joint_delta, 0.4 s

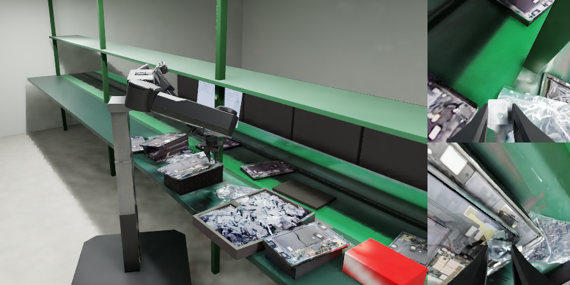R joints -75 23 113 -113 -70 -23 70, 320 -48 120, 6 -2 -100, 96 -28 6, 24. L joints 29 -77 -77 117 65 14 -7, 323 295 120, 62 -40 -67, -51 -86 4, 24. Camera 95 -1756 842, 13 93 -34, 99 -13 0

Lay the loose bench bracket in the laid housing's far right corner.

R510488504506506497498511 L522477504367503357515496
